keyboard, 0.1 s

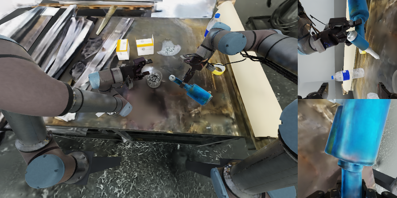R 181 582 374, -43 79 -43, -33 -59 -74, 36. L 0 520 453, 89 17 42, -17 98 -4, 88. Camera 760, -2 90 44, 100 2 0

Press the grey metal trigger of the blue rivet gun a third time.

R> d4 f3 s2 i1 q1 l1 x36
